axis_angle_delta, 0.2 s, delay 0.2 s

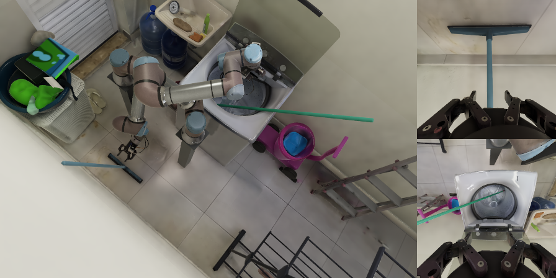R 369 -360 1307, 48 -2 -88, 0 100 -2, 87. L -379 72 330, -91 0 -41, 0 -100 1, 74. Camera -504 -521 2448, 33 7 -94, 63 -76 16

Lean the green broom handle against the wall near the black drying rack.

right position: 0.4 -0.4 -0.3; rotation: 0.75 -0.35 -0.56 0.4
left position: 0.2 0.0 0.2; rotation: -0.96 0.00 -0.28 0.1; gripper: 7.4
